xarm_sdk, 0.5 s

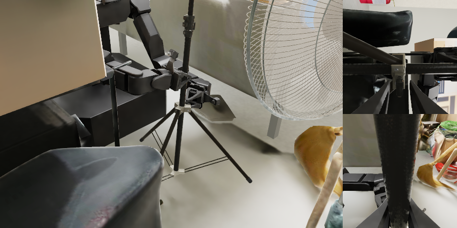R 622 -29 -190, 9 97 -24, 100 -8 3, 21. L 609 -8 -324, 32 -94 13, -4 12 99, 30. Camera 1401 -813 394, -61 55 -56, 67 74 0
right.set_servo_cartesian([621.7, -29.3, -190.1, 172.1, -75.7, 93.1])
right.set_gripper_position(182)
left.set_servo_cartesian([608.6, -8.4, -323.6, 82.7, 0.3, 18.7])
left.set_gripper_position(257)

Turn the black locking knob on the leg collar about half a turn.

right.set_servo_cartesian([621.6, -28.8, -190.0, 172.1, -75.7, 93.1])
right.set_gripper_position(0)
left.set_servo_cartesian([608.8, -8.2, -326.2, 83.0, 1.1, 18.9])
left.set_gripper_position(0)
